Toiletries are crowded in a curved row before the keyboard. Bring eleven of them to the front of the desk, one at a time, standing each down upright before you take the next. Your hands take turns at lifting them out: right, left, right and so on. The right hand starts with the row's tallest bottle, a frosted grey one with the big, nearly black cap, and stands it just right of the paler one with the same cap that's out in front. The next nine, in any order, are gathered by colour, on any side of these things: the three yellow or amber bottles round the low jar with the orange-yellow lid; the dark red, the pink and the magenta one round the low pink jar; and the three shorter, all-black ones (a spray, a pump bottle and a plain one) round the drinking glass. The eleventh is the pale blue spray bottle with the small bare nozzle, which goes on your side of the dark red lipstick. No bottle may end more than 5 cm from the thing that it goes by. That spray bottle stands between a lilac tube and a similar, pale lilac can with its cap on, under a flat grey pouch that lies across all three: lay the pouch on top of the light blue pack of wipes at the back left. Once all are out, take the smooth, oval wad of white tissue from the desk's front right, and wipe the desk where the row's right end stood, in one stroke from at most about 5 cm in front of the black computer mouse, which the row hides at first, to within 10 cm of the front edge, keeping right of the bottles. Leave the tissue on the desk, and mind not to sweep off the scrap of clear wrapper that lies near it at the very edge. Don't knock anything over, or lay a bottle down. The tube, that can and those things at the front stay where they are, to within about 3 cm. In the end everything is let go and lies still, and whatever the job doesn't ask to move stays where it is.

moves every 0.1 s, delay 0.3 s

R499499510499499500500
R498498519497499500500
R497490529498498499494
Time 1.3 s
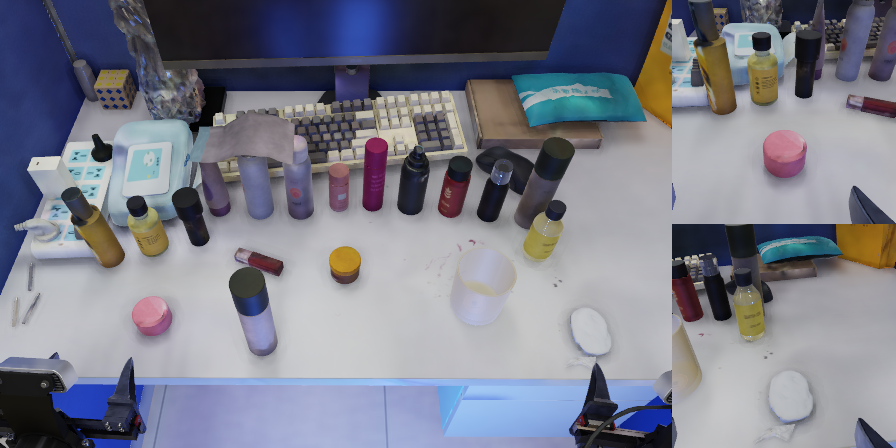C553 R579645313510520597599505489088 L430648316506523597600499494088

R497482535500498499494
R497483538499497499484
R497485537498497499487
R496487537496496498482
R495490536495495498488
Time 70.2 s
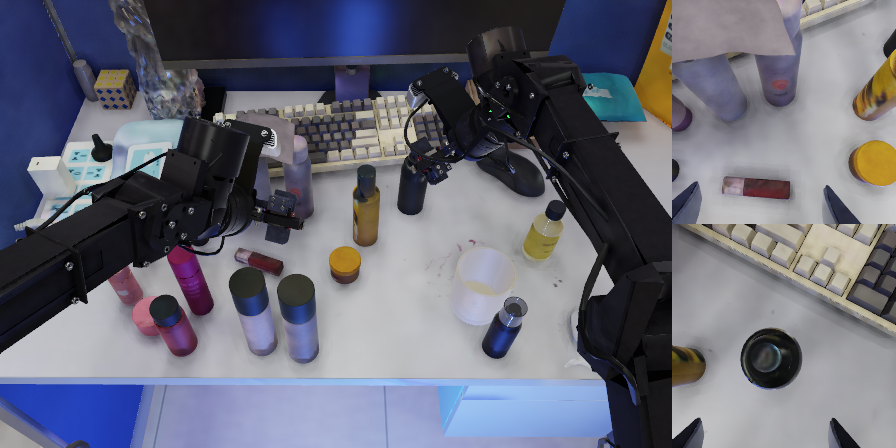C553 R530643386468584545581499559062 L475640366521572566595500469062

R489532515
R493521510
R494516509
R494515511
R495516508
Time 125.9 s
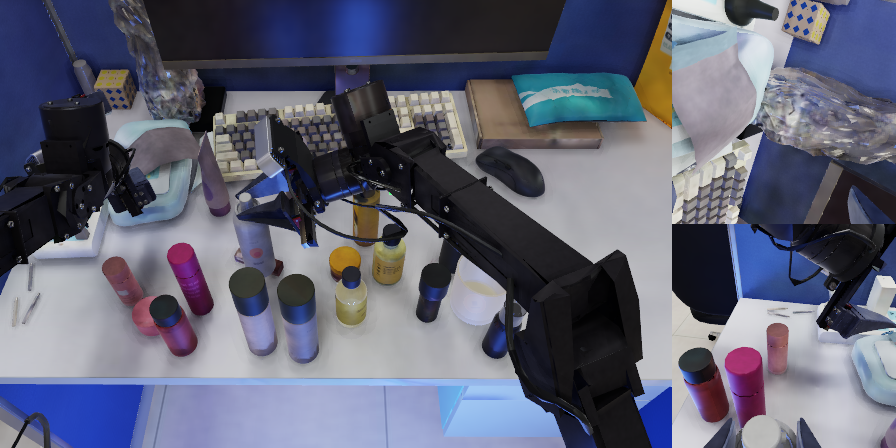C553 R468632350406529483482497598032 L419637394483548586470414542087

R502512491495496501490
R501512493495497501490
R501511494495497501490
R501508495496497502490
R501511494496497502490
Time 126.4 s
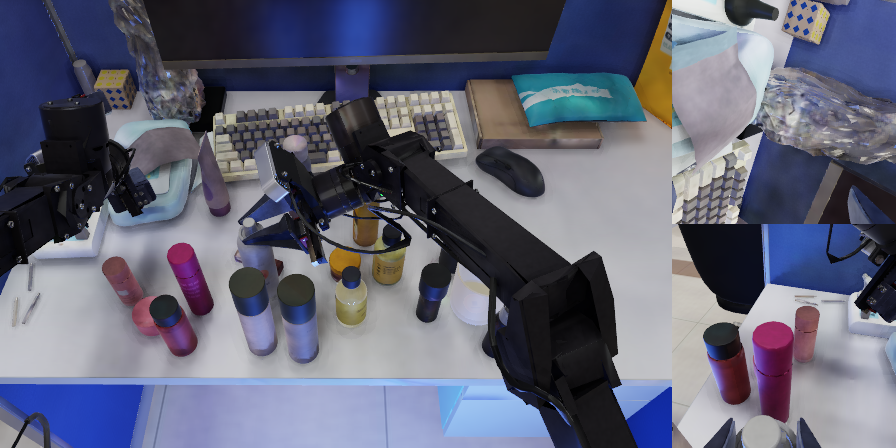C553 R469639347407530477475499597032 L419637394483548586470414542087

R501513494495497501490
R501509494495497501490
R501508494495498501490
R501508494495498501490
R502508495495499499516
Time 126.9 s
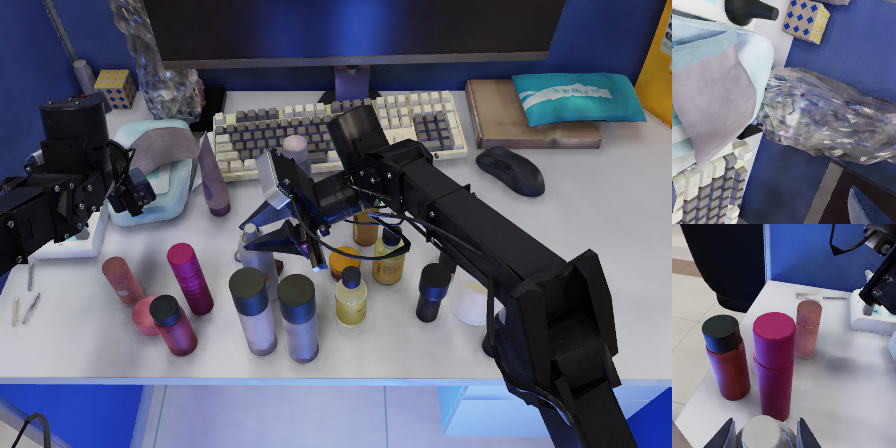C553 R469640347407529476475497597032 L419637394483548586470414542087

R502508496495499498516
R502509496495499498514
R501507497496499499500
R501506497497499500500
R501503498
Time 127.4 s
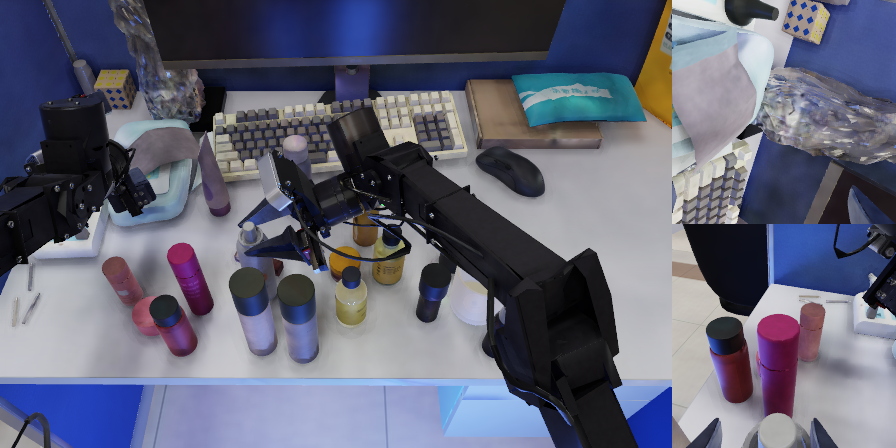C553 R469640346407528475474498596046 L419637394483548586470414542087

R500502499
hold
hold
hold
hold
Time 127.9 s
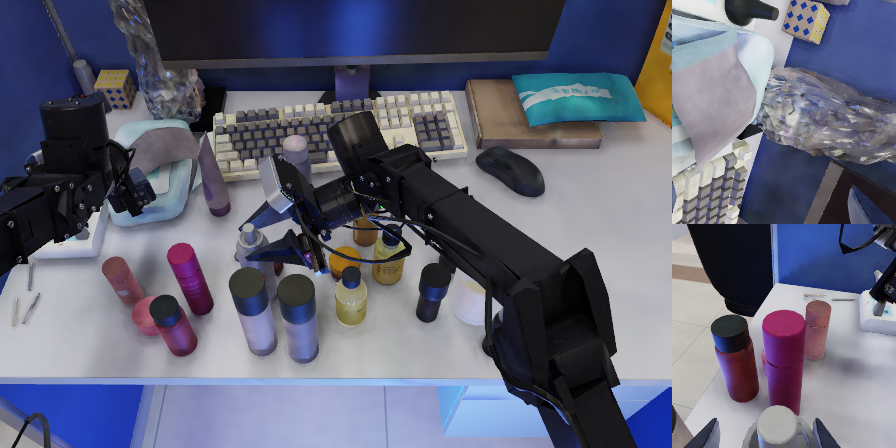C553 R469641346407527474473500596047 L419637394483548586470414542087

R505493501500500500508
R510484502500500500508
R518474503501501500500
R522469503502502500500
R527470500502506499500
R531473498504509498500
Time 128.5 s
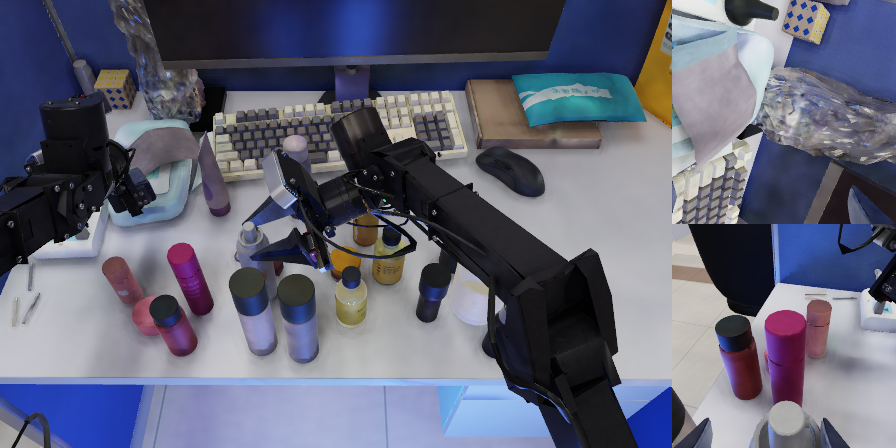C553 R472639346408528474473502596054 L419637394483548586470414542087

R533481498505511496505
R534488498504513495500
R535492497503514495510
R534492498504515495508
R535492498504516494509
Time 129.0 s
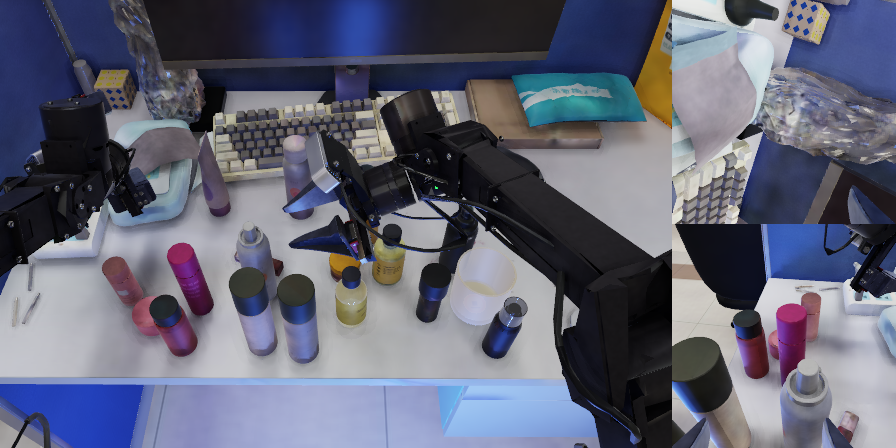C553 R487631344407534486487503599059 L419637394483548586470414542087

R534494498503516493506
R535495498503517493500
R536496497502518493500
R536496497501518493500
R536496498501518493500
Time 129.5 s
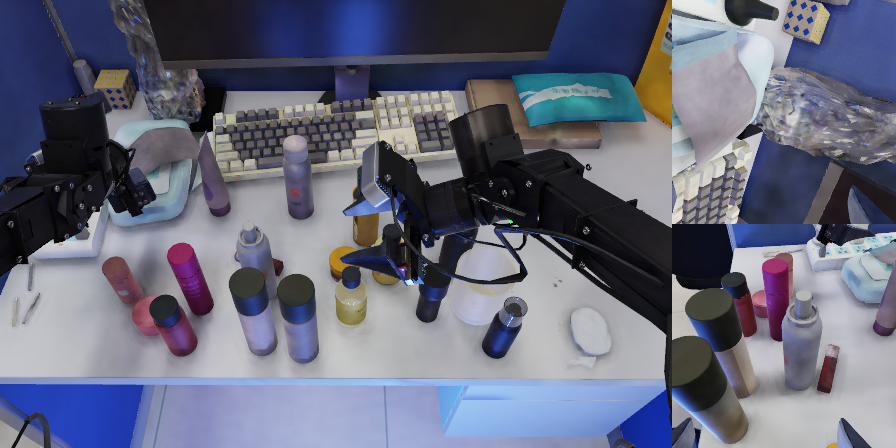C553 R503630340411544509511502599072 L419637394483548586470414542087

R536498497500519492500
R536498497500520492500
R537499497499520492500
R538500497498520493500
R538502496497520493500
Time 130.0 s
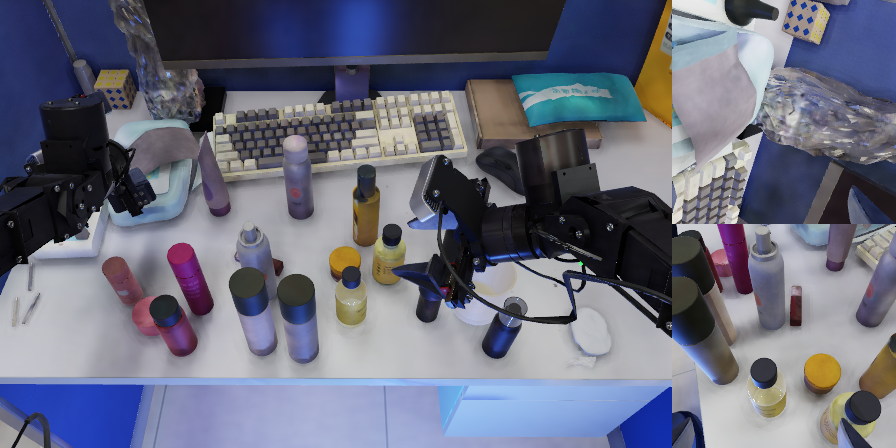C553 R519630337423556532538500592072 L419637394483548586470414542087

R538502495496520493500
R538503495496520493500
R538504495496520493500
R538506495495520493500
R538507495495520494500
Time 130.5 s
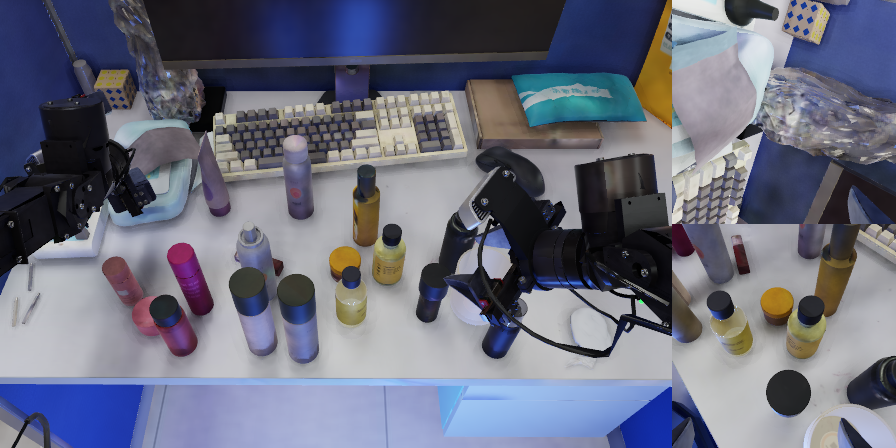C553 R535632334443566548564500577072 L419637394483548586470414542087

R538509495494520495500
R538509495495520495500
R537511495495519495500
R537513496495518495500
R536515496494518496500
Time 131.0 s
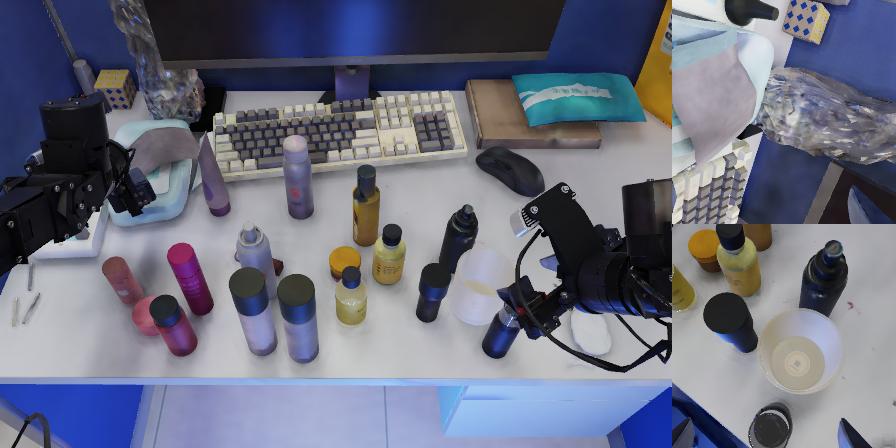C553 R553637331467577555585500552072 L419637394483548586470414542087

R535516496495517496500
R533518497495516497500
R532519498495516497500
R529518500496514498500
R526516501498512498500
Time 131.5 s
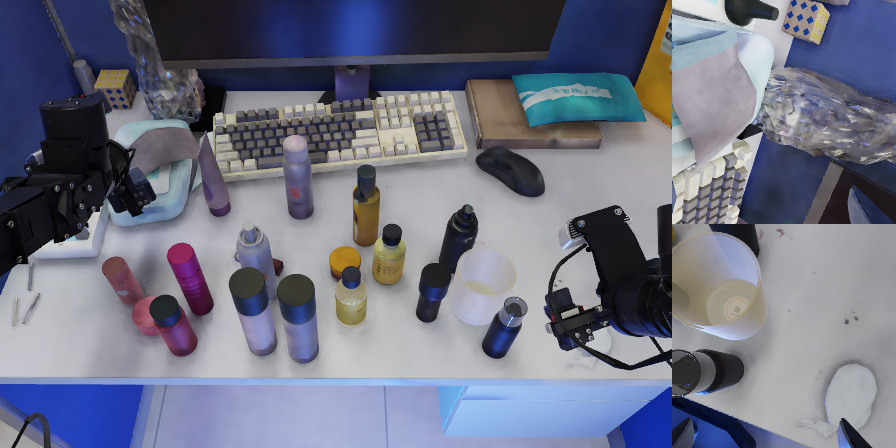C553 R567644329484584552595500531072 L419637394483548586470414542087

R516509502500507498500
R513507503500506498500
R514508503500506498500
R513508502500506498500
R512506502501505499500
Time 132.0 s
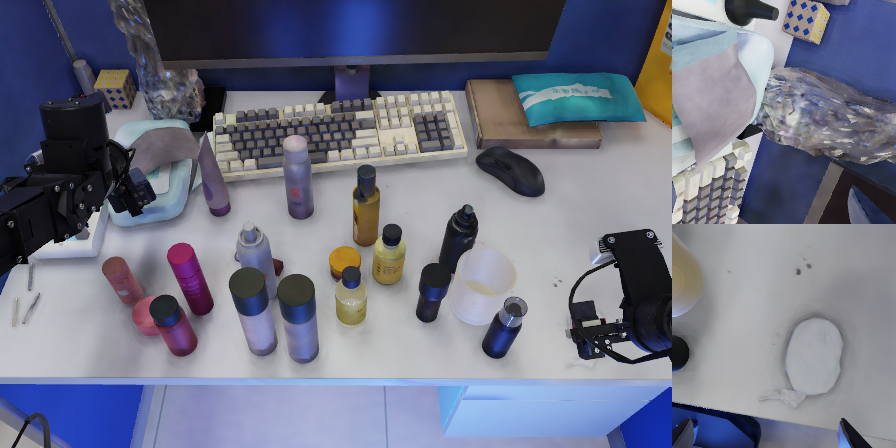C553 R576652328492587548599500516072 L419637394483548586470414542087

R510504503501504499500
R509504503501503499500
R507503503501503499500
R508503503501503499500
R508504503501503499500
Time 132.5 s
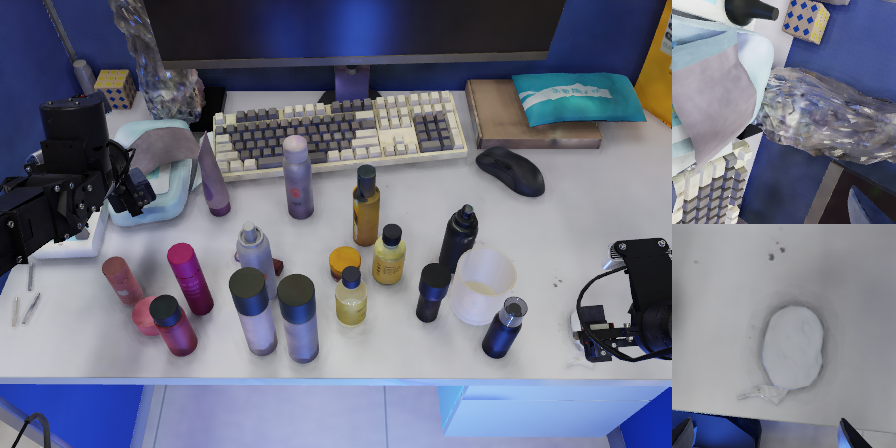C553 R581656328496588546600500510072 L419637394483548586470414542087

R508504503501503498500
R506502503501502498500
R505500503
R504499503
R504499503
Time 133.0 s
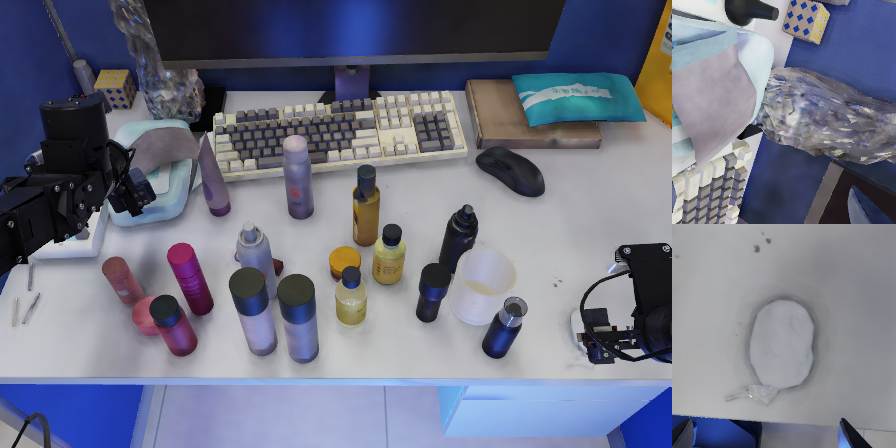C553 R583658328497589545600499507072 L419637394483548586470415542087

R504499503
R504498503
R502499502
hold
hold
hold
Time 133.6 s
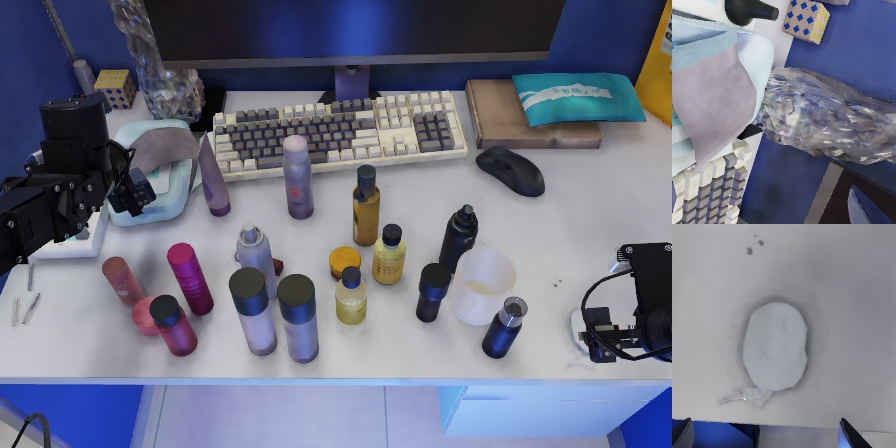C553 R584658328499589546600498506072 L419637394483548586470415542087

hold
R499507504
R499514507
R499521512500499500500
R499524515
R499523516
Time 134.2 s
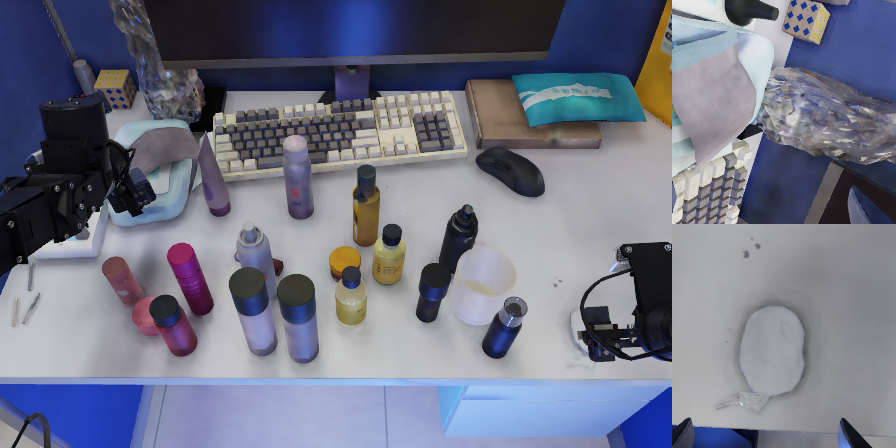C553 R584660329499589546600498506072 L419637394483548586470415542087

R499521514
R499519512
R499517510
R499510507
R499507505
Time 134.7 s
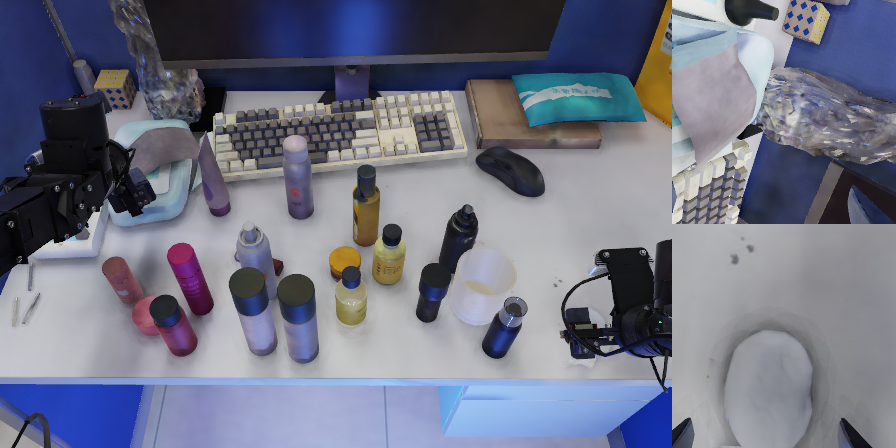C553 R583672336498589546600498507072 L419637394483548586470415542087

R499507505
R499505503500499500460
R500502501500499500460
R500500501500499500460
R500500501500499501460
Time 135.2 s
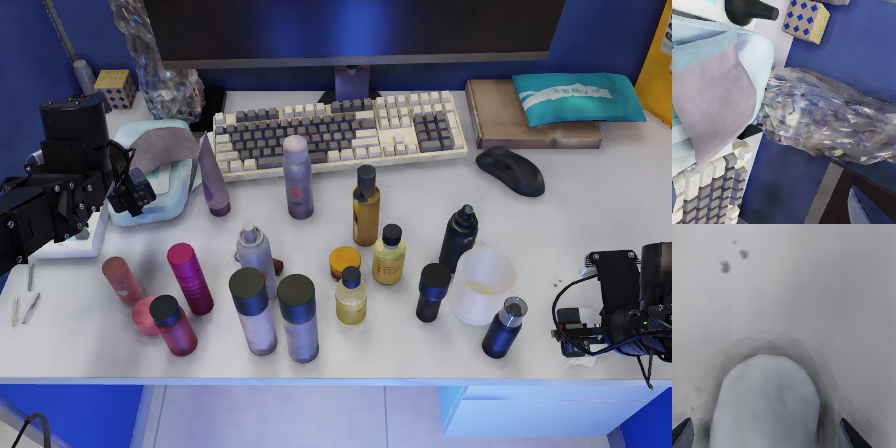C553 R583675337499589546600498507058 L419637394483548586470415542087

R499500500500499501460
R499500501500499500460
hold
hold
hold
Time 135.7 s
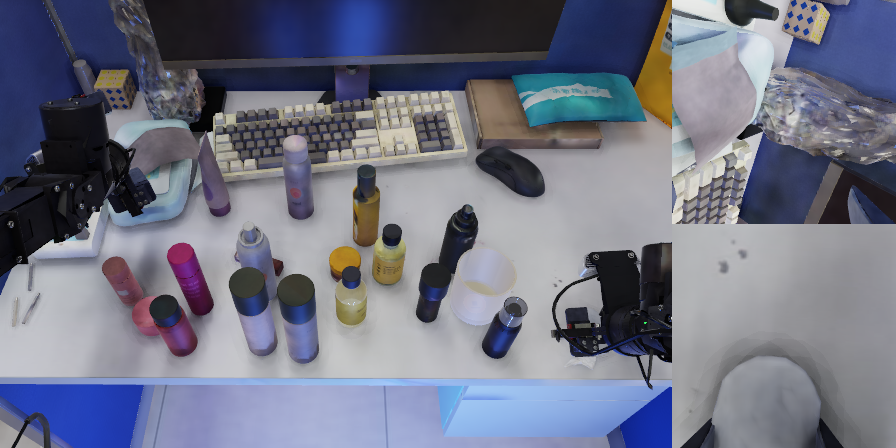C553 R583675338498589546600498507049 L419637394483548586470415542087

hold
R499495500
R500490500
R500488502
R499488504
R499493502
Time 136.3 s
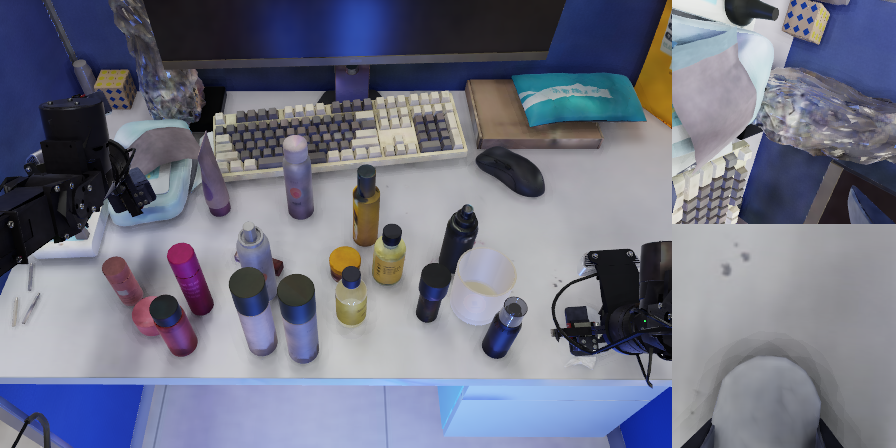C553 R583674338498589546600498508049 L419637394483548586470415542087

R500496500
R501498499
R501498499
hold
hold
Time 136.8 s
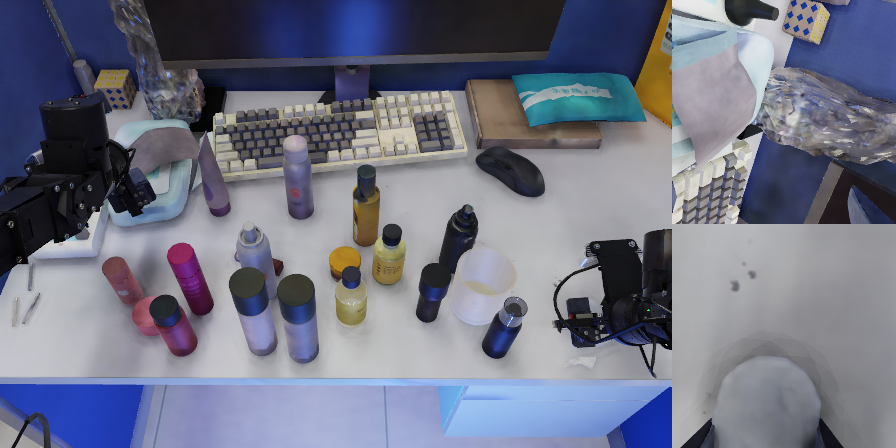C553 R583672339498589546600498508049 L419637394483548586470415542087

hold
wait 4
R498495508
R497491516
R495489526500501501490
R493492529498502501490
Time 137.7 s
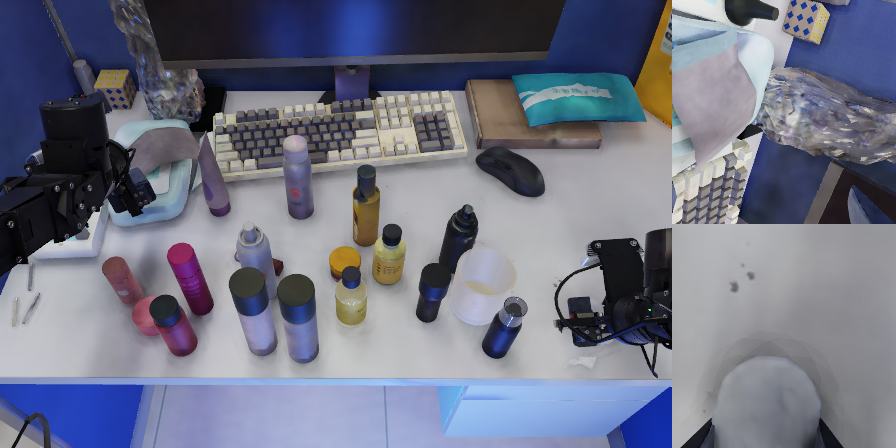C553 R583670340498589546600498508049 L419637394483548586470415542087

R492494532
R493496532498502500490
R494499532
R493500532498502500490
R493501532
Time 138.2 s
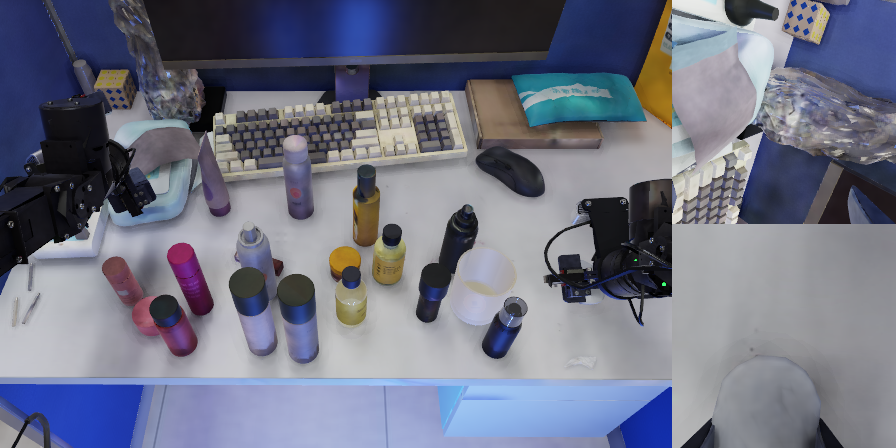C553 R581665355499589546600498506049 L419637394483548586470415542087

R493502532498502500490
R494504532
R493505532498502500490
R493507532
R493508532498502500490
